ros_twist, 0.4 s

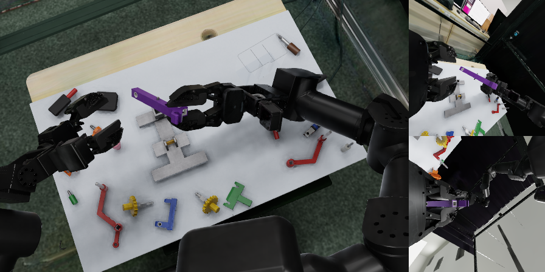R 419 -18 245, 10 92 37, 66 -34 67, 20. L 469 108 238, 44 -73 -52, -84 -11 -54, 44. Camera 131 40 1046, 25 -12 -96, -39 -92 1

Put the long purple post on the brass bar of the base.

right_twist: {linear: {x: 0.000, y: 0.000, z: 0.000}, angular: {x: 0.00, y: 0.00, z: 0.00}}
right_gripper: {position: 0.000}
left_twist: {linear: {x: -0.008, y: -0.063, z: -0.001}, angular: {x: 0.12, y: -0.20, z: -0.64}}
left_gripper: {position: 0.044}
